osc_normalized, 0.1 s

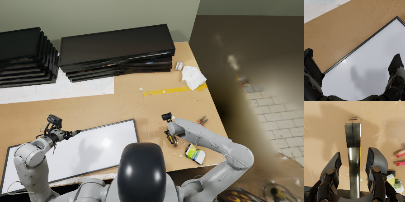R 375 -172 71, 16 6 -99, 30 -95 0, 48. L 349 448 258, 75 -32 -58, -38 -92 2, 121. Camera 80 -44 1129, 46 1 -89, 2 -100 0

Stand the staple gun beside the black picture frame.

[-0.004, -0.005, -0.050, -0.003, 0.002, 0.022, 0.20, 0.000, 0.000, 0.000, 0.000, 0.000, 0.000, -1.00]
